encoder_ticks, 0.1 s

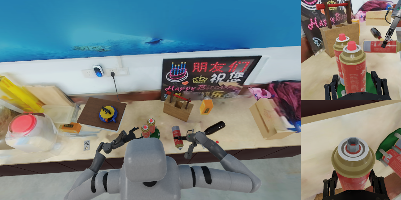R joints -24 69 0 -124 -64 -42 32, 313 -232 76, 31 40 -86, -1 91 42, 64. L joints 14 46 18 -109 -33 -7 -37, 354 67 140, 44 -89 -10, -90 -44 -1, 71. Camera -85 -13 1249, 55 -1 -83, -5 -100 -2
1775,2834,2049,642,1318,1571,2408,64,2210,2569,2254,807,1671,1966,1622,71

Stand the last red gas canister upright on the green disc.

1729,2807,2108,617,1504,1653,2511,22,2210,2569,2254,807,1671,1966,1622,72
